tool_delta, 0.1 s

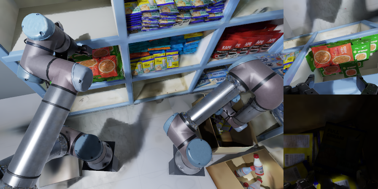R 568 1280 505, -8 99 -7, 17 8 98, 87. L -292 594 545, 1 88 48, -100 -1 4, 88. Camera 1346, 0 87 49, 100 0 0

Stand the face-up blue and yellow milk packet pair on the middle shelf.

R500497508500499503500
